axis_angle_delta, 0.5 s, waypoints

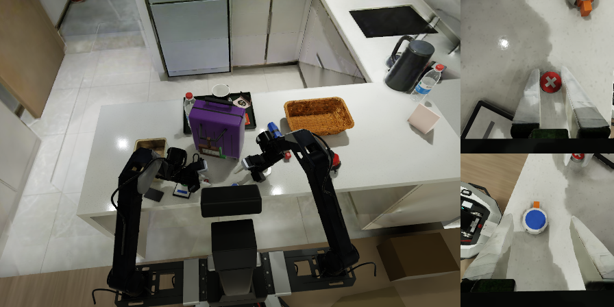R 347 -51 57, -18 79 -59, 94 31 13, 58. L 367 87 31, 9 -70 -71, -99 -15 2, 21. Camera -155 9 1018, 55 -3 -83, -9 -100 -2

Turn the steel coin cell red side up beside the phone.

right position: 0.2 -1.0 -0.8; rotation: -0.13 0.88 -0.46 8.7; gripper: 5.8
left position: 0.3 0.1 -1.9; rotation: 0.26 -0.88 -0.40 1.0; gripper: 0.0
